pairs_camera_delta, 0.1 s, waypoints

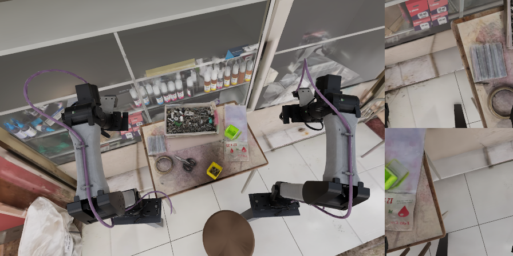R 403 -47 768, -3 7 100, 100 -4 3, 90. L -304 -19 753, -3 6 100, 100 -2 3, 90. Camera 947, 0 -51 -86

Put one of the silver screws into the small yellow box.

L: position x=+10 y=-2 z=+7 grip=-40
